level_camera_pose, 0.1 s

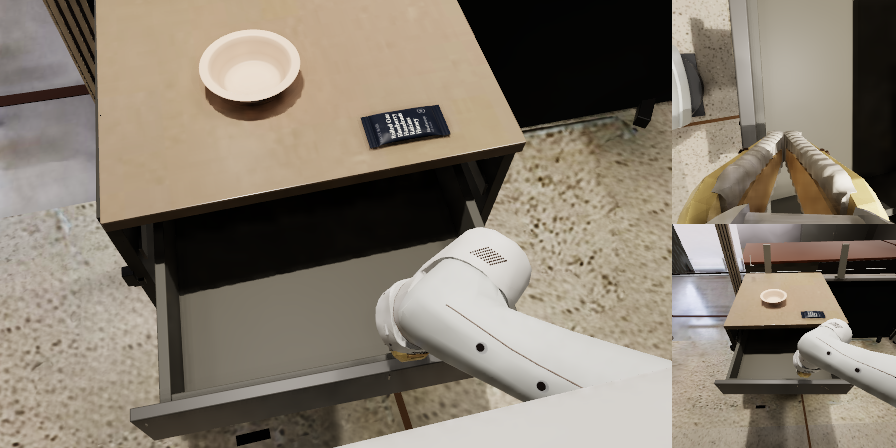R 71 732 281, -18 95 24, -14 -27 95, 0. Camera 688, 0 85 52, 100 0 0
R518683320482595524486473595000

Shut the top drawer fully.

R522688311488595529482469593000
